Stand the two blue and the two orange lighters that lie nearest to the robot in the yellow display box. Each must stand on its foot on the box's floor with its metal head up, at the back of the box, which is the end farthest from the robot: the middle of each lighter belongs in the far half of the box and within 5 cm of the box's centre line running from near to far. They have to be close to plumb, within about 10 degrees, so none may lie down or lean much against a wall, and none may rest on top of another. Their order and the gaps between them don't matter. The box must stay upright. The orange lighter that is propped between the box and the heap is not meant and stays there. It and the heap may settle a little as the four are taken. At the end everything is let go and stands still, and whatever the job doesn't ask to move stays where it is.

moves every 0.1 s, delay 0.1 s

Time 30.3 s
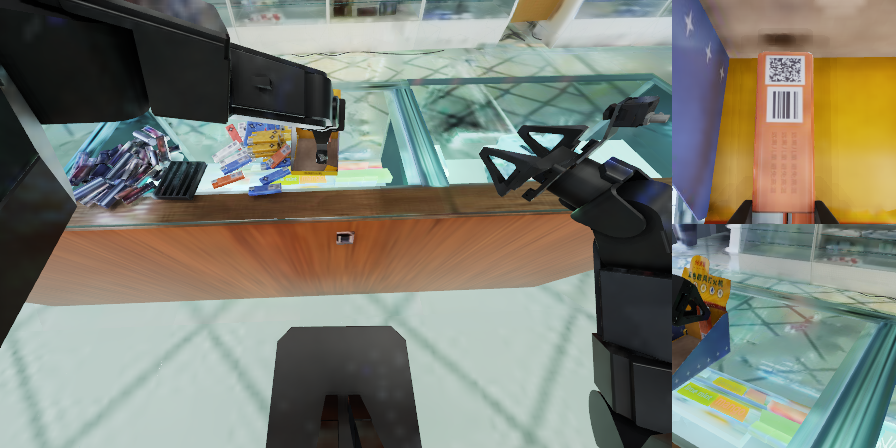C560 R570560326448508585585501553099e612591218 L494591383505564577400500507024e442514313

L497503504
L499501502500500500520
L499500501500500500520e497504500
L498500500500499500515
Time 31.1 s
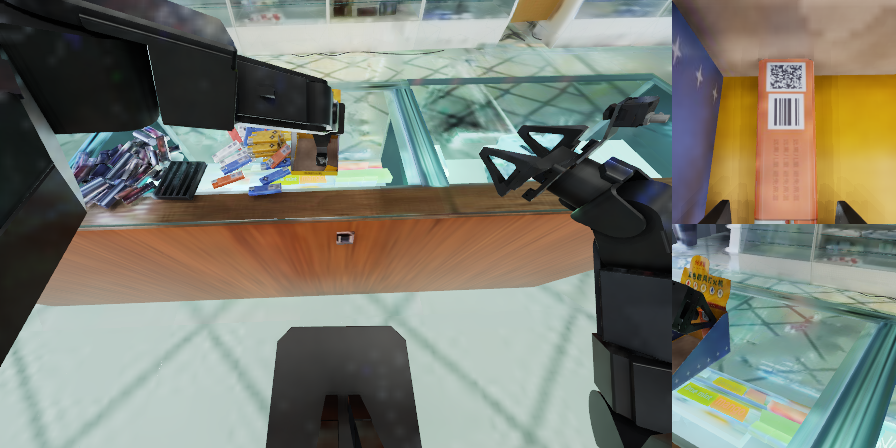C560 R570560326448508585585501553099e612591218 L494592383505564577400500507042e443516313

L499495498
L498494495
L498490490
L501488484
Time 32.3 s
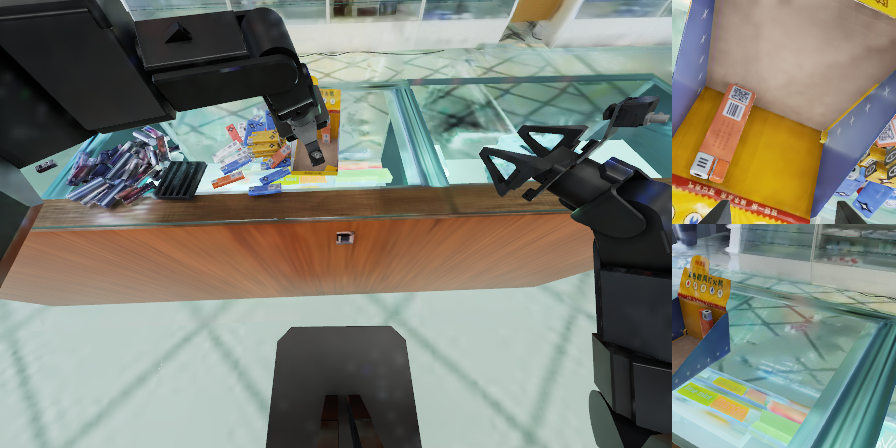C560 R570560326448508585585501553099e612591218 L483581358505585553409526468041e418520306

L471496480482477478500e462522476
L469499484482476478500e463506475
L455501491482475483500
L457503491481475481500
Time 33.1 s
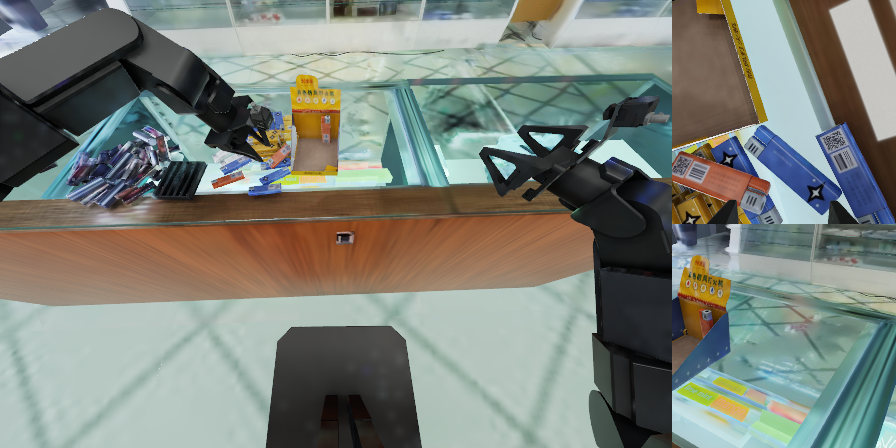C560 R570560326448508585585501553099e612591218 L459582341547588513478526406036e389531283

L456521491481478485500
L460527491481479485500
L474531493486486490500
L484535498491491496500
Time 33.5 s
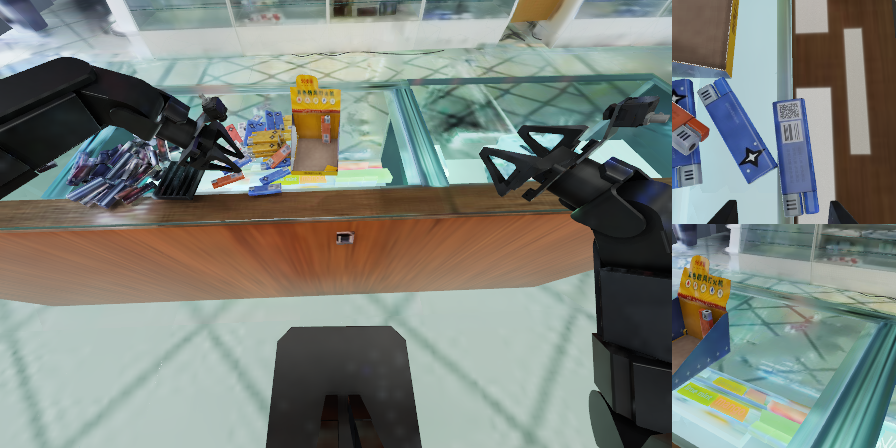C560 R570560326448508585585501553099e612591218 L447588338562578507505506400036e382532275

L497527499496496499500
L504520500
L506508500
L503503501
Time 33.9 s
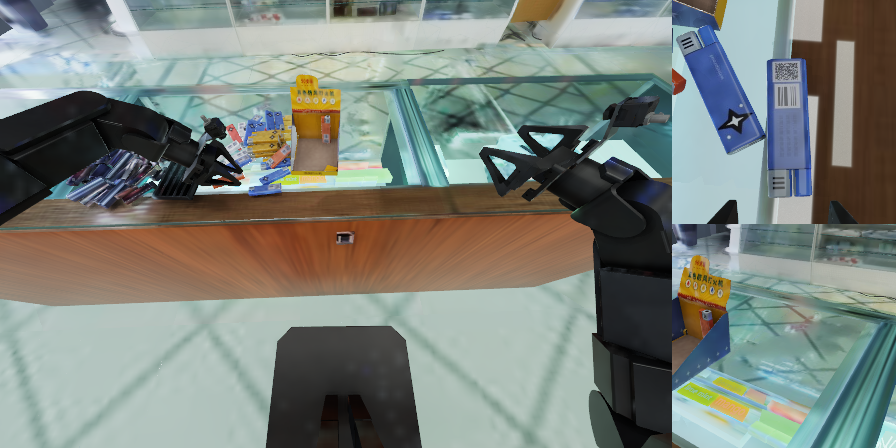C560 R570560326448508585585501553099e612591218 L444597337564577507511500401036e382536273

hold
hold
L501502500
L501502500
L502501500
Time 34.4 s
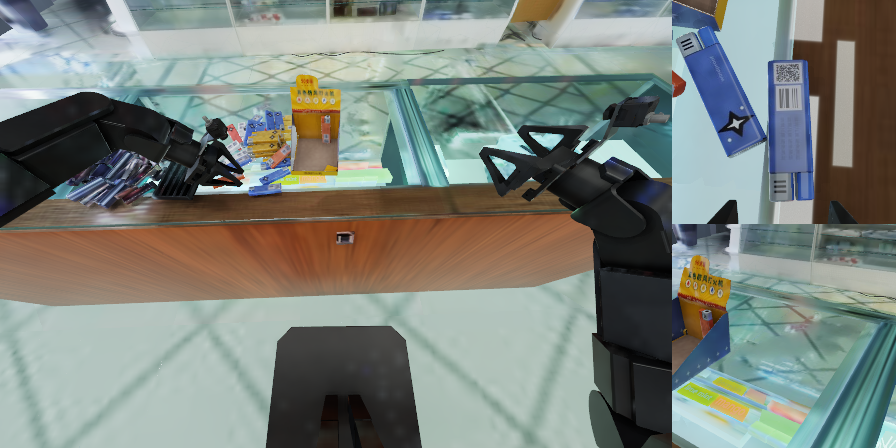C560 R570560326448508585585501553099e612591218 L444597338564577507511500401036e383536274

hold
hold
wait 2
L503506499500499500500
L505512499
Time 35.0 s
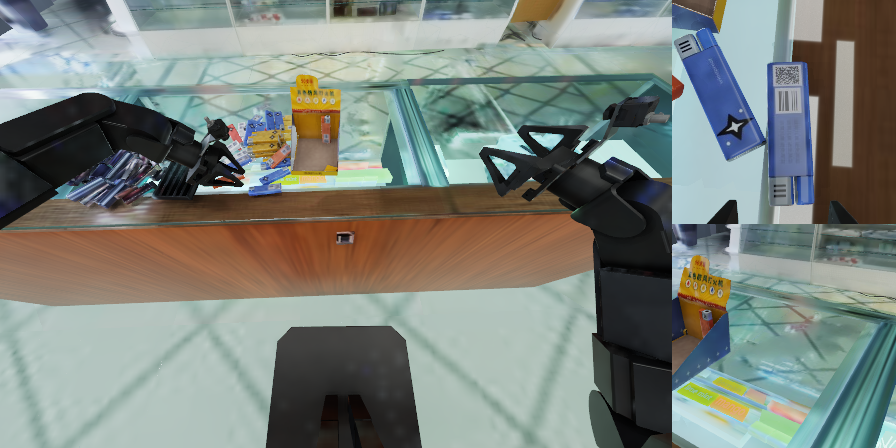C560 R570560326448508585585501553099e612591218 L445598338563577508511501401036e383537274

L510517495499499499500
L512517497499498499500
L509515497
L508511497
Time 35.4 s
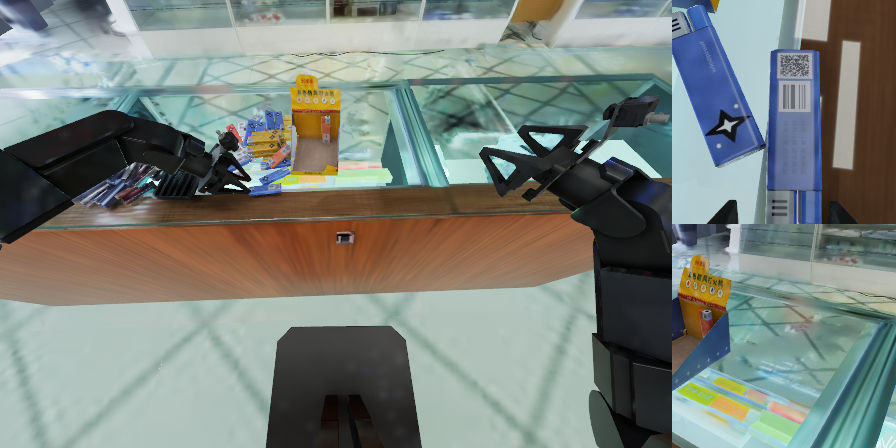C560 R570560326448508585585501553099e612591218 L447605338563577509515500401036e384540274

L506505499
L503502500
hold
hold
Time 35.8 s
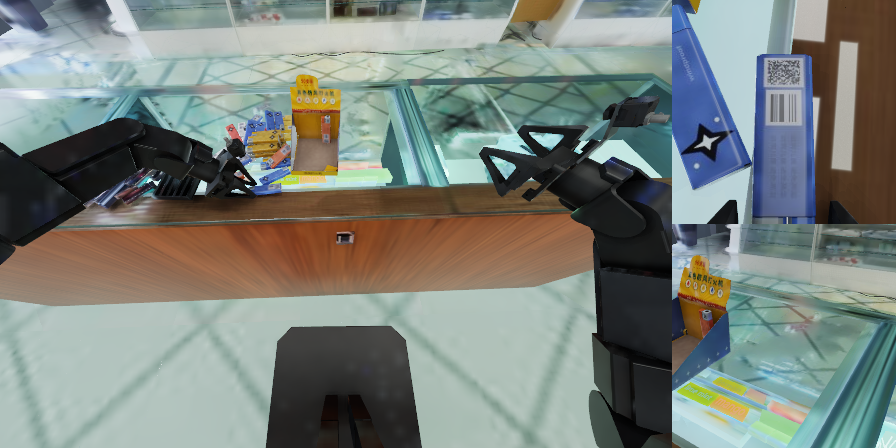C560 R570560326448508585585501553099e612591218 L449608337563577508514499401036e385542275

hold
hold
L500499500500500500478
L501499500500500500478
L500499500500500500489
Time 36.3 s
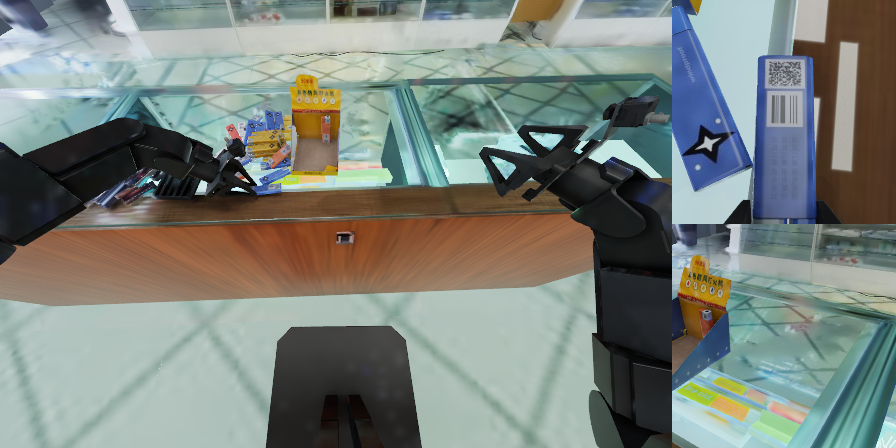C560 R570560326448508585585501553099e612591218 L449608337563577509514500401025e385542275

L500499500500500500491
L500500500500500500491
L500499499500500500491
L500495499
L501491499
L502478499
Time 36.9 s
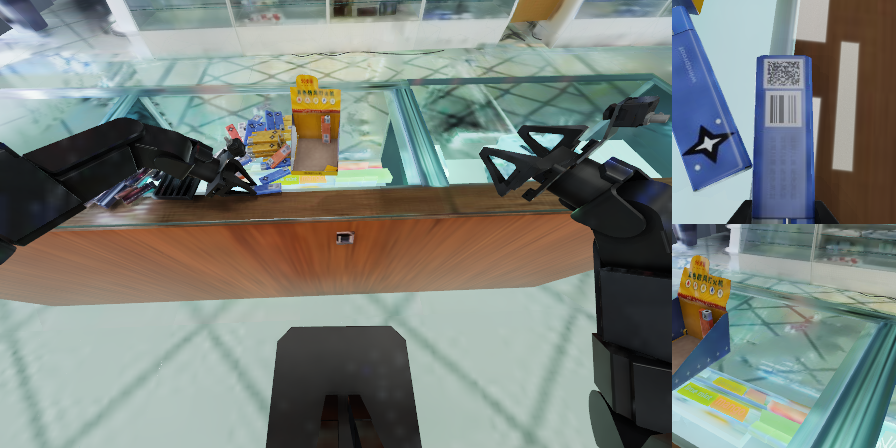C560 R570560326448508585585501553099e612591218 L449608337563577509514499401024e385542275

L505466499501501500490
L513451503509509507490
L522444505515516513490
L533450508519523516490
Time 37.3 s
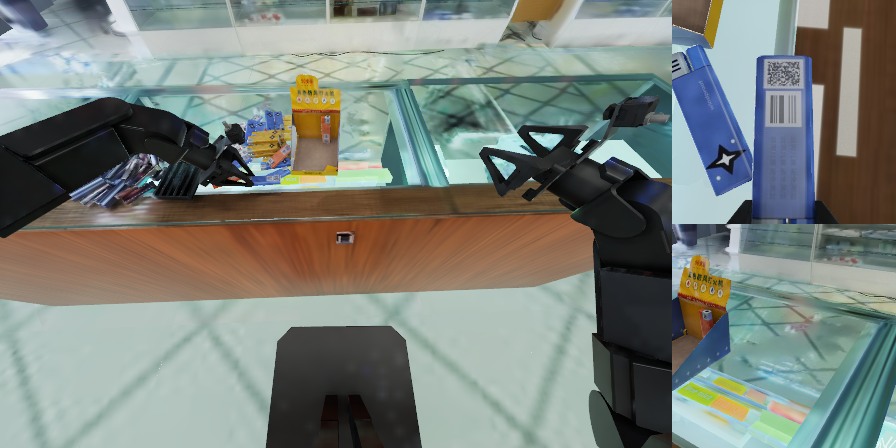C560 R570560326448508585585501553099e612591218 L451597338557581509510505401024e385537276

L536463509521526520490
L538475509520527521490
L534478511521527521490
L530482514521526521490
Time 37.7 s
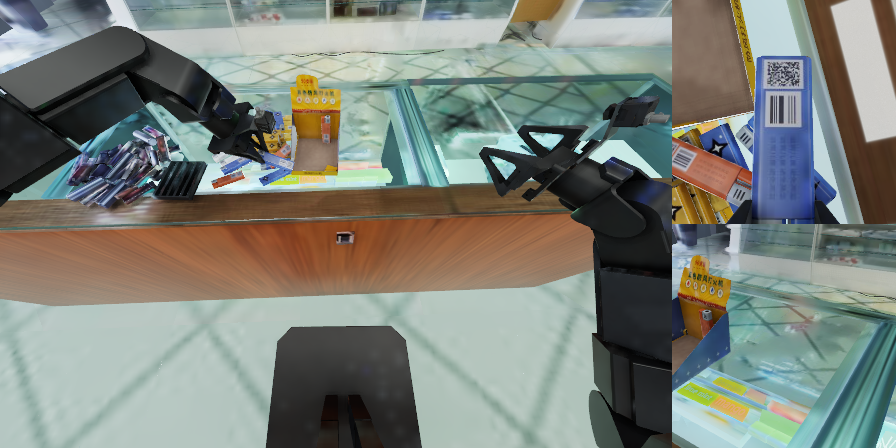C560 R570560326448508585585501553099e612591218 L463584345532593521465532412024e393531288

L529484514521527521490
L529486515521527521490
L529486516521526520490
L528488516520527520490e528465522
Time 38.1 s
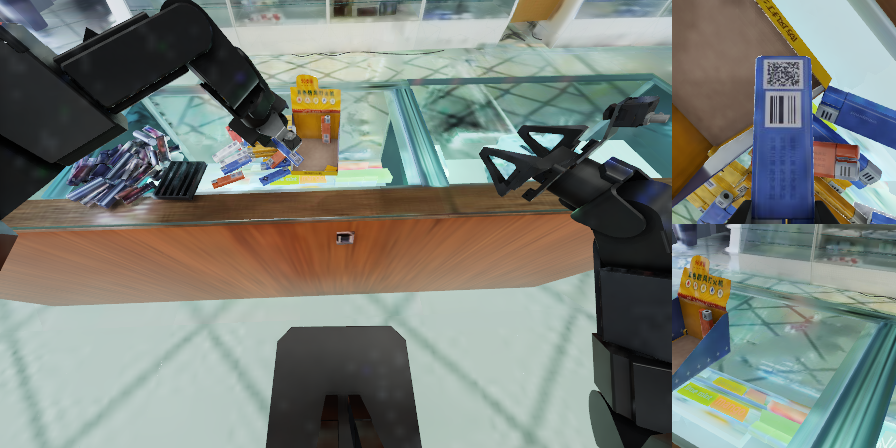C560 R570560326448508585585501553099e612591218 L470581355511590543427537442024e405526298

L524493516520527523490e529453521
L516495519521526526490
L516501520519526525490
L512507522517524523490
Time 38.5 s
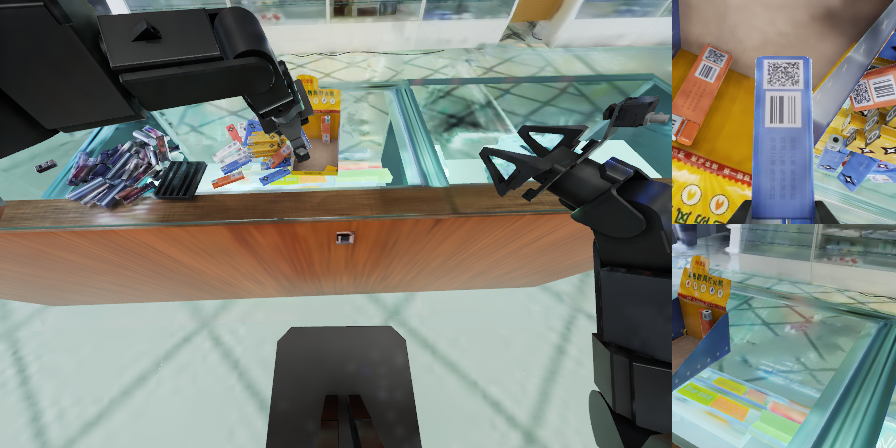C560 R570560326448508585585501553099e612591218 L477579364504577564405523478024e415515304

L508508527516521521490
L500514529509511514490
L495518531504503508490
L492513526503499504490
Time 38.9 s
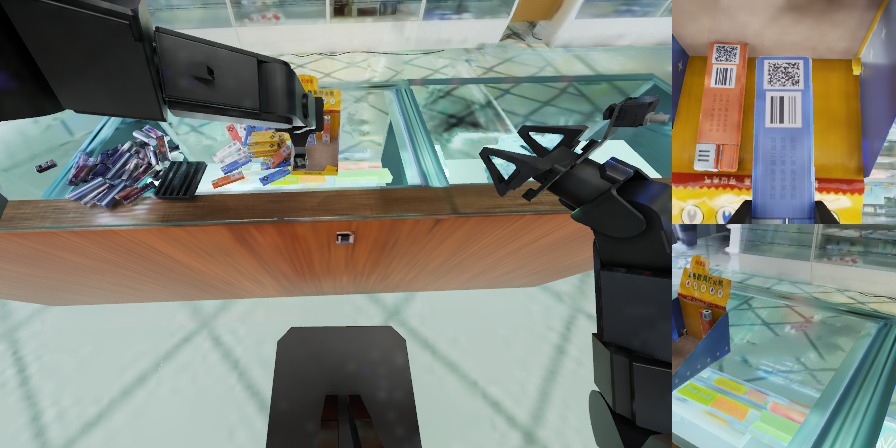C560 R570560326448508585585501553099e612591218 L483584374507565576400503507024e426510309

L492512516500498502490
L494510506
L495503503
L497500501
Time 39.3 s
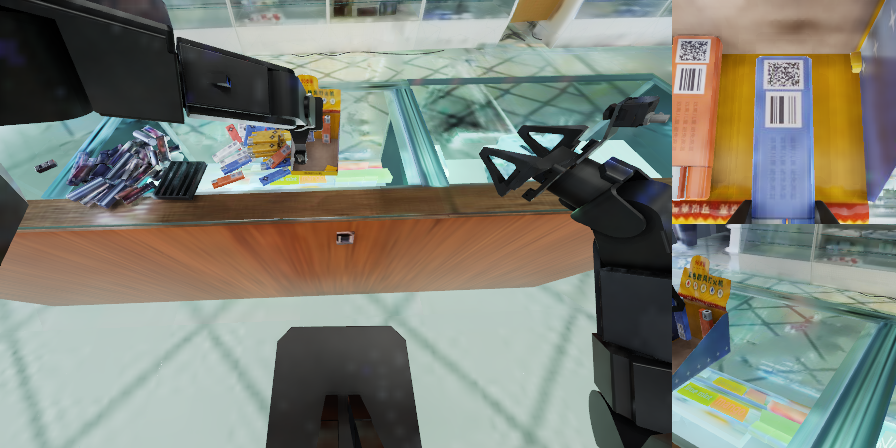C560 R570560326448508585585501553099e612591218 L482587380505564576400501506024e430511310

hold
L498500500
hold
hold
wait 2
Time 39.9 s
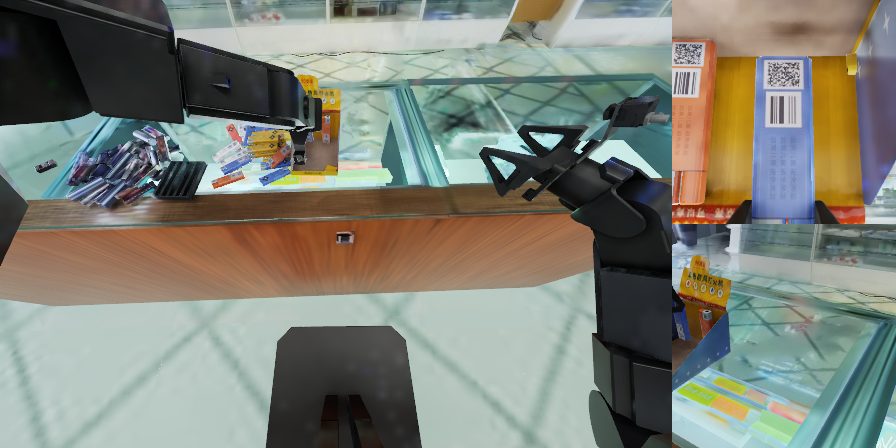C560 R570560326448508585585501553099e612591218 L481588380504564576400500506024e430511310

L500498500
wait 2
L500503504
L500508508
L498511509
L497514507
L497510504
